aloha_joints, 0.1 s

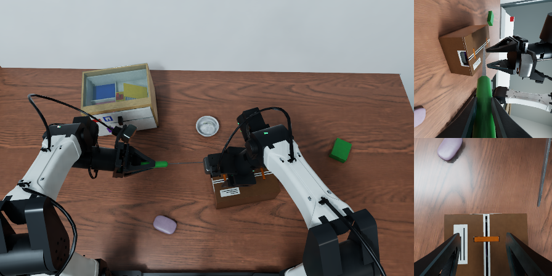R joints 20 95 72 -61 -29 -81, 275 -72 145, -6 49 -87, 98 19 4, 49. L joints 6 97 69 -74 69 17, 285 125 204, 4 -93 -37, -5 -37 93, 15. Camera 18 -35 879, 46 1 -89, 2 -100 -1
[0.100, 1.701, 1.199, -1.287, 1.202, 0.288, 0.17, 0.341, 1.654, 1.258, -1.057, -0.503, -1.411, 0.53]

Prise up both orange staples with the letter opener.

[-0.020, 1.575, 1.129, -1.195, 1.092, -0.033, 0.00, 0.372, 1.743, 1.330, -1.107, -0.340, -1.393, 0.55]
